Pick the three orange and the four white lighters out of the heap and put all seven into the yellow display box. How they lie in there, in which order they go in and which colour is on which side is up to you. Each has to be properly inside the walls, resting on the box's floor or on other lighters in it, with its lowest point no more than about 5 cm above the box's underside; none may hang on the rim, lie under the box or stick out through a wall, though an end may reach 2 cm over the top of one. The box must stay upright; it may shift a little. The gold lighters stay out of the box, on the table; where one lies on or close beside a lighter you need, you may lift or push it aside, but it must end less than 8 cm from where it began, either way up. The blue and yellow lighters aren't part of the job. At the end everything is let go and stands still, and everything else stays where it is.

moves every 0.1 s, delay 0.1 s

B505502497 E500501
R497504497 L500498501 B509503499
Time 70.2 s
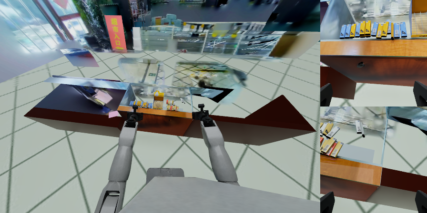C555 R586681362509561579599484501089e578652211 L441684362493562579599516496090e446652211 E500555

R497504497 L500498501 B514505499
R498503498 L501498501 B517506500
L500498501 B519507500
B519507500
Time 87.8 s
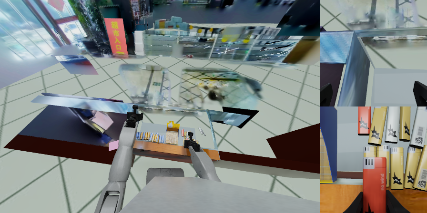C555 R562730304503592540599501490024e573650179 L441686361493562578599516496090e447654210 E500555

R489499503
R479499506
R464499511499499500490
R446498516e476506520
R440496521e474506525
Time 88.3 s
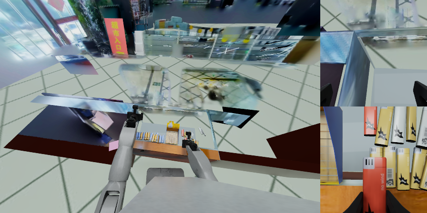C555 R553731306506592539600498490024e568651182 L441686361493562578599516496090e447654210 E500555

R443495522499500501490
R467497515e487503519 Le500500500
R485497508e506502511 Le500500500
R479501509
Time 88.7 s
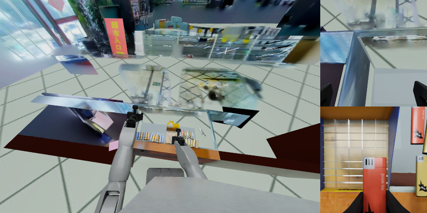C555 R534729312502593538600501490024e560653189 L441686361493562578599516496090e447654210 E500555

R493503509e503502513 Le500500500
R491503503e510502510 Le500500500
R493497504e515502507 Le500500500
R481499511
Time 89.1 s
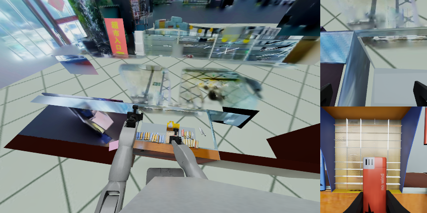C555 R530730313503593537600500490024e562653193 L441686361493562578599516496090e447654210 E500555

R477514516500500499490
R473527520
R476532517
R491536514e503502531
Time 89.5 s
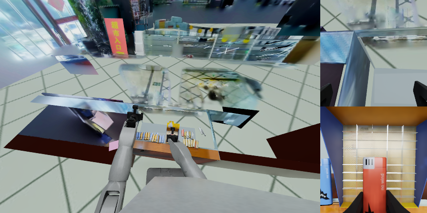C555 R524737318505593537599499490024e560654201 L441686361493562578599516496090e447654210 E500555

R500534510e508501527
R508530508
R507519506
R501512503
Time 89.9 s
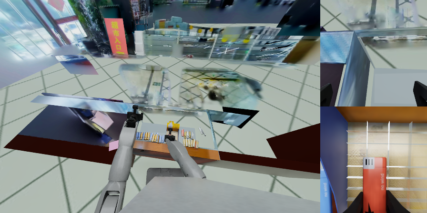C555 R522749321504593537600500490024e560654210 L441686361493562578599516496090e447654210 E500555

R499505502500499500514
R499501502500499500509
R499500502500500500508e506500505
Re506500504
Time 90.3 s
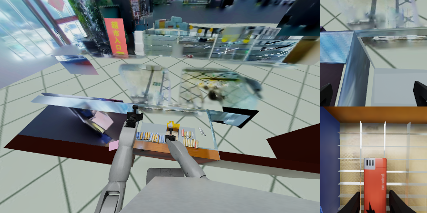C555 R522751322504593537600500490032e560654211 L441686361493562578599516496090e447654210 E500555

hold
R504501501
hold
hold
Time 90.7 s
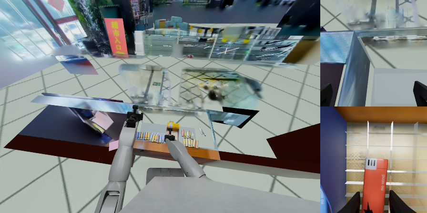C555 R521751322503593537600500491032e561654212 L441686361493562578599516496090e447654210 E500555

hold
hold
hold
hold
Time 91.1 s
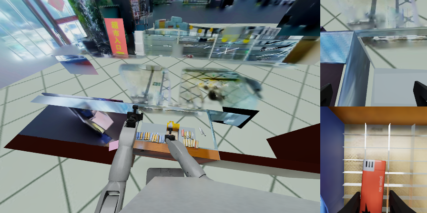C555 R522751322504593537600500491032e562654212 L441686361493562578599516496090e447654210 E500555

hold
R500490496
R500479494
R512469492501498501500
R523468487500497501500
R548483490500496499510
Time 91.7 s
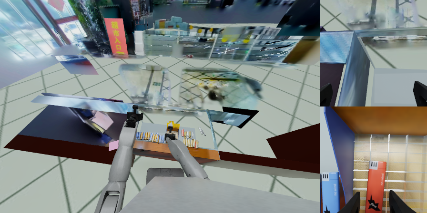C555 R522740322502592539600501493032e565654209 L441686361493562578599516496090e447654210 E500555

R561496496500495499510
R565502500500494499506
R567501503501495498500
R562500503501495499500
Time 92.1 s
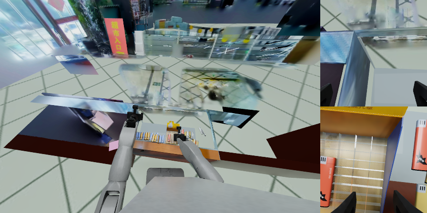C555 R544738322500592539600500499040e583653204 L441686361493562578599516496090e447654210 E500555

R561500502500495499500e557486505
R561500502500494499500e558483506
R565499504501493499500e557480507
R569498507501494499500e554478507
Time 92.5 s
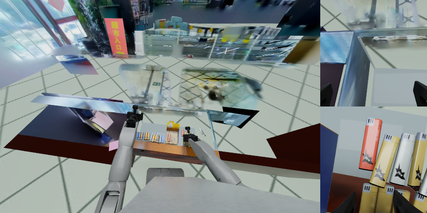C555 R568739321496592539600501508040e605647205 L441686361493562578599516496090e447654210 E500555

R569498508501495499500
R568498508501495498500
R564499506501494498500
R562499505501494499500
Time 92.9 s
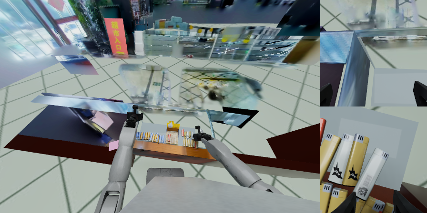C555 R591739323493591540599501515040e621640208 L441686361493562578599516496090e447654210 E500555

R562499505501495499500
R559502506501495498500
R556505507501495498500
R538510509501497499495
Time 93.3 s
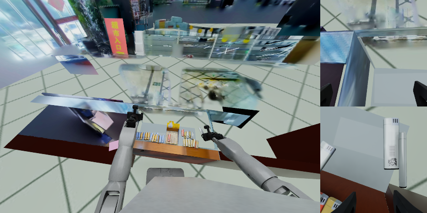C555 R613740325490591541597500522040e632633211 L441686361493562578599516496090e447654210 E500555

R522514510500499499495
R504510507
R491504503
R492500501
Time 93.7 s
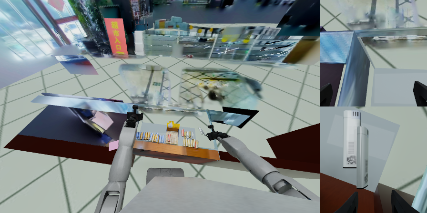C555 R624743327492591541597498523036e633631216 L441686361493562578599516496090e447654210 E500555

R496500500
R498500500
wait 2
R498503501
R497507502501502500500
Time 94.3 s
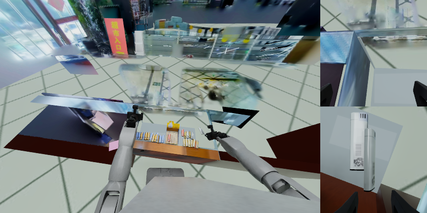C555 R622743328491591541597499524036e633632216 L441686361493562578599516496090e447654210 E500555

R497506503
R497506501
R500503501
R502501502
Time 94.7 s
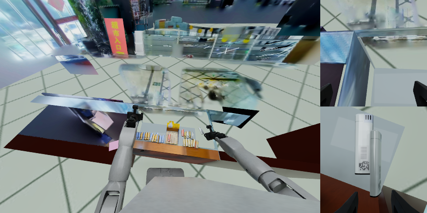C555 R620745328490591541597500523036e631633217 L441686361493562578599516496090e447654210 E500555

R502500501
R502500500
R502500500
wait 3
R500503500
R500505500
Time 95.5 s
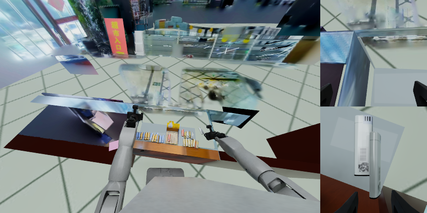C555 R620746329491591541597500523036e630633217 L441686361493562578599516496090e447654210 E500555

R500509503
R497512505
R495513507
R494512508
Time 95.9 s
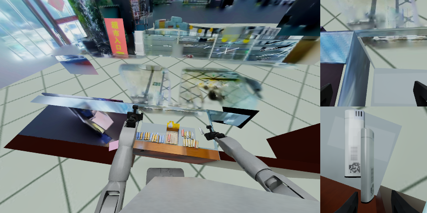C555 R622749329492591541598498522036e629634219 L441686361493562578599516496090e447654210 E500555

R496509506
R497506504
R498502503500500501463
R499501501499500501463
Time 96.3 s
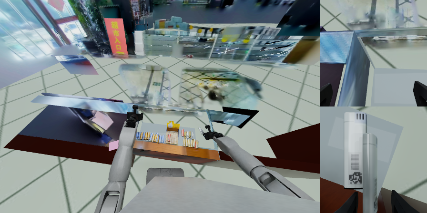C555 R621752331492591542598498522029e626636222 L441686361493562578599516496090e447654210 E500555

R499500501500500500478
R498500501500500500490
R498501499500500500490
R498501499500499501490
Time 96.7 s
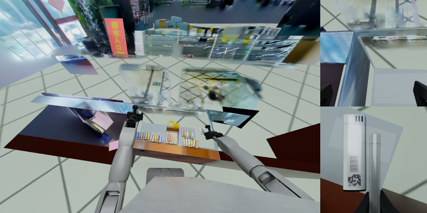C555 R621752332492591542598499522010e625636223 L441686361493562578599516496090e447654210 E500555

hold
hold
hold
hold
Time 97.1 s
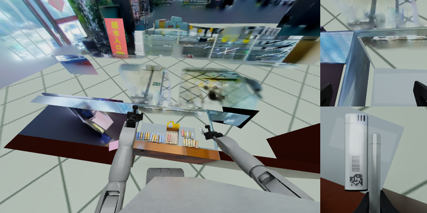C555 R620753332491591542597499522010e625636222 L441686361493562578599516496090e447654210 E500555

R496491498500501500490
R492483496
R475477491500504500490
R467480481499506500490
R456484474499507501490
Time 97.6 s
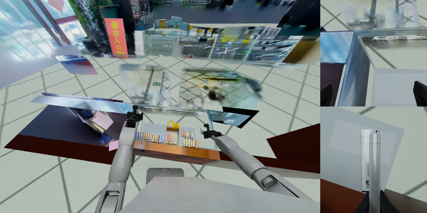C555 R614745332494590543598498518010e626636218 L441686361493562578599516496090e447654210 E500555

R450487471499508502490
R445489470499508502490
R442488472500507503490
R444486473500508502490
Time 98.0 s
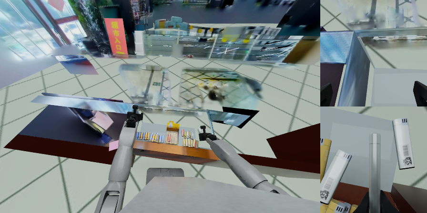C555 R598739323499590543600497507010e621640205 L441686361493562578599516496090e447654210 E500555

R448485474500509502490
R449485476500508502490
R450486477499507502490
R462489482499506502490
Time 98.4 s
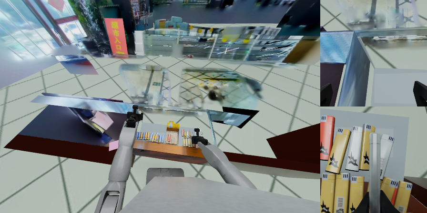C555 R579733314504590543600498495010e610645195 L441686361493562578599516496090e447654210 E500555

R472492488500505502490
R487496494
R498498497e503499499
R503498499e507498501
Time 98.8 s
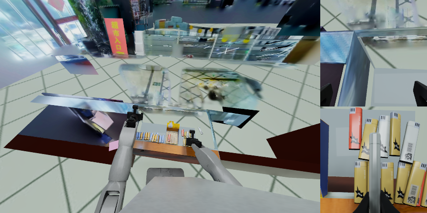C555 R568731310504591542599501490010e602647190 L441686361493562578599516496090e447654210 E500555

R505498501
R502498501
R500498501
hold
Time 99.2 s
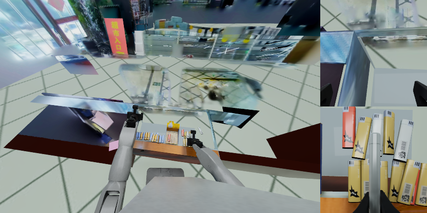C555 R570731310505591542599499490010e603647190 L441686361493562578599516496090e447654210 E500555

hold
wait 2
R490499501
R479498502
R460498504
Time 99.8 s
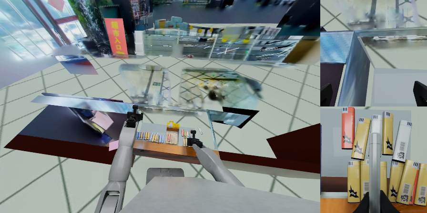C555 R569730309506591542599498489011e602647190 L441686361493562578599516496090e447654210 E500555

R445497506
R439497510
R441498511500501502490
R455513512
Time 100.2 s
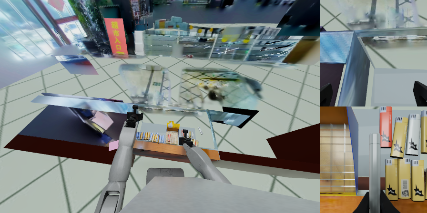C555 R549730311505591542599499489011e590651193 L441686361493562578599516496090e447654210 E500555

R466526513
R484536513
R498538513e483504521
R506534511e486503517
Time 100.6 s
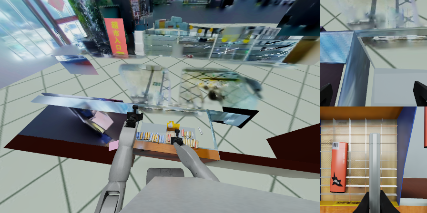C555 R536742315504591541599501489011e579654201 L441686361493562578599516496090e447654210 E500555

R503529508
R498519504
R496511503
R496504502500500500514
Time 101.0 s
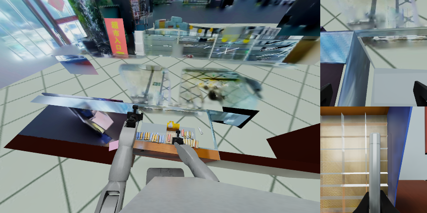C555 R540751317506591541599499488011e577654205 L441686361493562578599516496090e447654210 E500555

R498502502500500500509
R499501501500500500507
hold
hold
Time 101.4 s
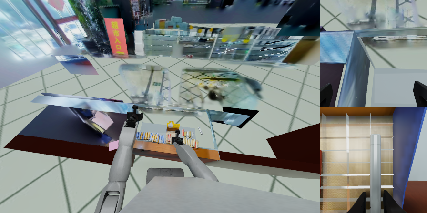C555 R539751317506591541599499488019e576654205 L441686361493562578599516496090e447654210 E500555

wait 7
R499490497
R499480494
R506469493500498500500
R516467489
R538482496499496500520
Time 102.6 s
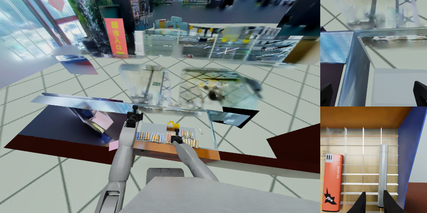C555 R537739318503590542600501490019e580653203 L441686361493562578599516496090e447654210 E500555

R556496506500494499520
R565503511499493498512
R566500517500494498500
R560498520501494499500
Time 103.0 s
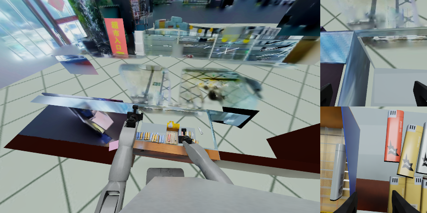C555 R555739318500591541600501498038e593651201 L441686361493562578599516496090e447654210 E500555

R559498519501493499500
R560499516500493498500
R563499517500494498500
R561499518500494498500
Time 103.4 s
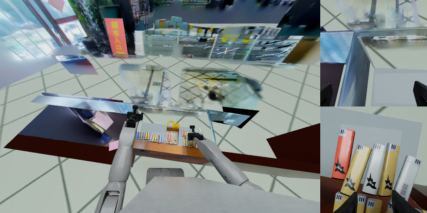C555 R580739326495591542600501508038e611645209 L441686361493562578599516496090e447654210 E500555

R559499517500493498500
R559498517500493499500
R561498518501494498500
R557503520501495498500
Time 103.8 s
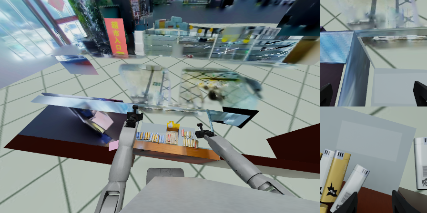C555 R598739331491591541599502517038e622639215 L441686361493562578599516496090e447654210 E500555

R549509519500495499500
R530515516
R511518514
R495512507
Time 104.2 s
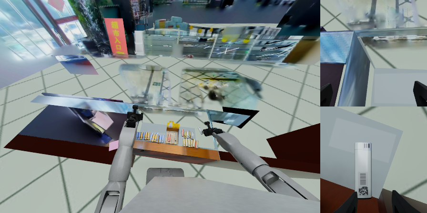C555 R618744337493591541598498522038e628635223 L441686361493562578599516496090e447654210 E500555

R490505501
R496500500
R498500499
R501500498
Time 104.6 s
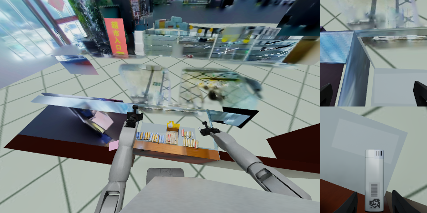C555 R613746339490591541597500522038e624636226 L441686361493562578599516496090e447654210 E500555

hold
hold
hold
hold
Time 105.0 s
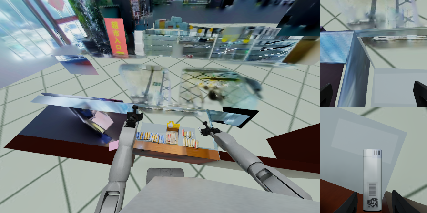C555 R613746339491591541597500522038e624636226 L441686361493562578599516496090e447654210 E500555

hold
R498506503
R497513505
R498516507
R494513509
R492508508
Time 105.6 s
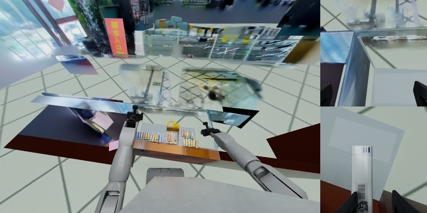C555 R616750340492591541598499522038e622637229 L441686361493562578599516496090e447654210 E500555

R495507504
R499505501500500499462
R500503500500500499462
R500501500500500500476
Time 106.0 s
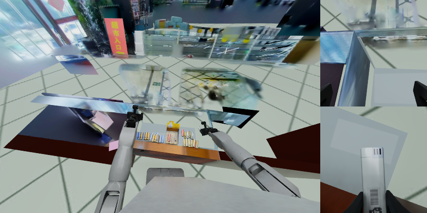C555 R613752341491591541597500523024e620638231 L441686361493562578599516496090e447654210 E500555

R501501500500500500476
R501501500500500499476
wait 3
R497492497500501500490
R493484494
R478477487501504501490
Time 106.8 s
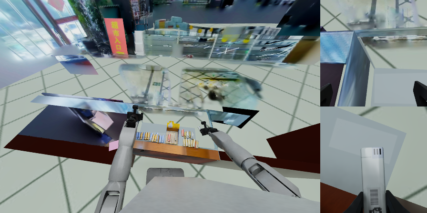C555 R611750342491591542597499523024e620638230 L441686361493562578599516496090e447654210 E500555

R472480474500506501490
R464486463499507501490
R457490459498507501490
R454490459498508501490
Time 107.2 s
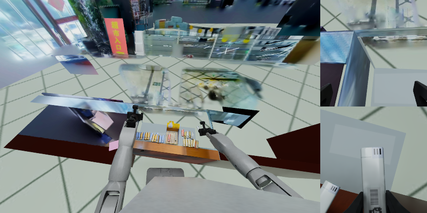C555 R603741335497590544599497513024e621639218 L441686361493562578599516496090e447654210 E500555

R449487462499508502490
R449485464500507503490
R452486464500508502490
R457487465499508501490
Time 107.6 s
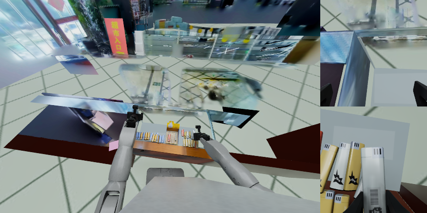C555 R584734321503590544600497500024e613644201 L441686361493562578599516496090e447654210 E500555

R457488467499507502490
R465490474500505503490
R476492481500505502490
R489495490e498500494
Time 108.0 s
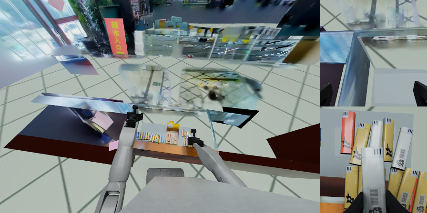C555 R570731311504590543600500492024e605646192 L441686361493562578599516496090e447654210 E500555

R498497497e505498500
R505498501
R505498503
R503498503
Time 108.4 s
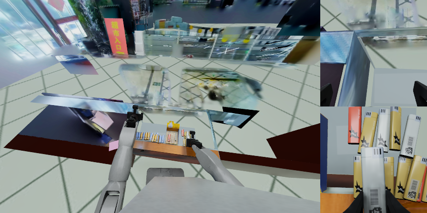C555 R568731308503591541600501490024e604646190 L441686361493562578599516496090e447654210 E500555

R501498502
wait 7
R490500501
R479499503
R463498507
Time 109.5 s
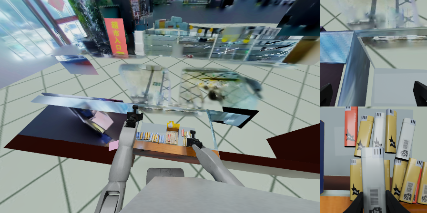C555 R569730309505591542599499489024e603647190 L441686361493562578599516496090e447654210 E500555

R447499507
R438498508
R440498509
R444501511
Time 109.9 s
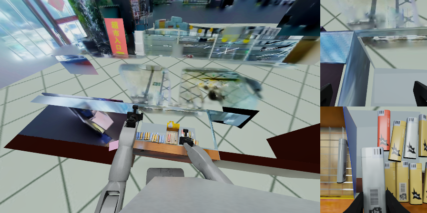C555 R551729313505590542599499489024e592651194 L441686361493562578599516496090e447654210 E500555

R445505512
R460519512499499501490
R474530512
R490537511e479503518
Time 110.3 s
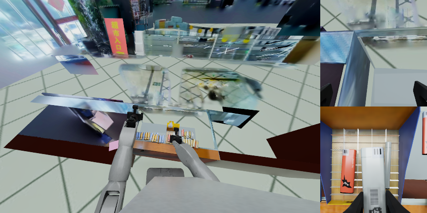C555 R529735317503591542600501491024e577654202 L441686361493562578599516496090e447654210 E500555

R502539510e482502516
R501533506
R497526503
R497516501
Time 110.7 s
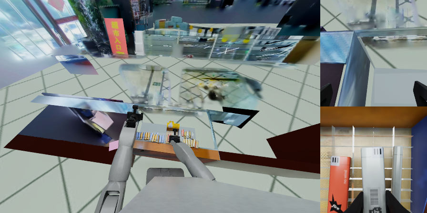C555 R533748320505591541599499490024e573654208 L441686361493562578599516496090e447654210 E500555

R497511500
R496506499500499500514
R496503499500499500509
R497501499500500500508
